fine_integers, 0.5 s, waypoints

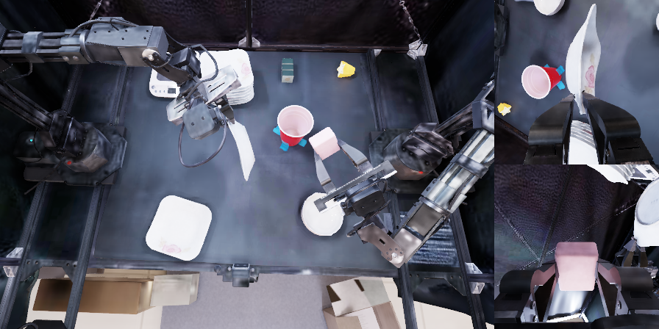R -88 -165 303, 88 48 4, -44 82 -36, 35. L -21 32 274, -11 -45 -89, -37 85 -39, 7. Camera -314 -22 805, 35 2 -94, 3 -100 -1
-8844,-16524,30306,-6461,13901,1052,3509,-2076,3211,27426,5024,-28309,6484,725

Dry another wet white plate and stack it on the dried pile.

-7967,-8241,25074,-6353,13208,2137,0,-226,3349,27811,-8737,-28431,8480,0
